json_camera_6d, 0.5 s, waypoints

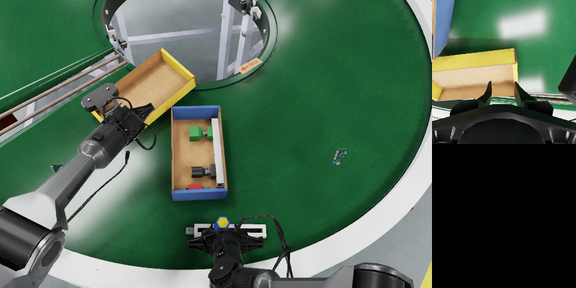R 18 201 823, -4 -20 98, 100 1 4, 51. L -232 -42 847, -28 -4 96, -81 55 -21, 30. Camera 850, 5 -48 -88
{"right": {"position": [0.018, 0.201, 0.823], "rotation": [0.017, -0.980, -0.197, 0.999, 0.010, 0.038], "gripper": 0.051}, "left": {"position": [-0.232, -0.042, 0.847], "rotation": [0.523, 0.832, 0.183, -0.805, 0.553, -0.214], "gripper": 0.030}}

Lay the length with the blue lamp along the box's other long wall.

{"right": {"position": [0.018, 0.201, 0.823], "rotation": [0.023, -0.980, -0.196, 0.999, 0.016, 0.040], "gripper": 0.000}, "left": {"position": [-0.281, -0.037, 0.896], "rotation": [0.603, 0.766, 0.221, -0.719, 0.643, -0.265], "gripper": 0.030}}
